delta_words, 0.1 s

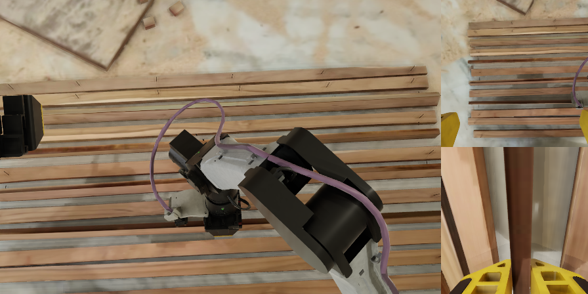R 4 897 154, 2 97 -26, -4 26 96, 12. L -279 504 208, -3 89 46, 100 1 5, 94. Camera 922, 0 94 33, 100 0 0

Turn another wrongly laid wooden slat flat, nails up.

R right 6 up 8 near 12 tipnear 16 tipright 1 close 3
